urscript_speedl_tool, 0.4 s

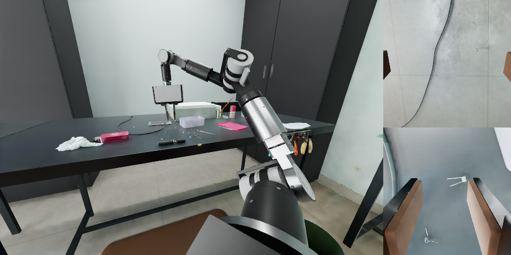R -107 149 679, 7 100 4, 100 -6 -2, 28. L -611 294 -197, -25 96 13, 94 21 26, 74. Base. Head -56 17. Camera 208, 0 29 96, 100 0 0

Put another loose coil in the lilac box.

speedl(in_tool([-0.167, -0.266, 0.053, 0.18, -0.07, -0.57]), a=5) # right
rq_move(157) # right
speedl(in_tool([0.000, 0.000, 0.000, 0.00, 0.00, 0.00]), a=5) # left
rq_move(0) # left
set_base([0.000, 0.000, 0.028])
set_head([0.00, 0.00])
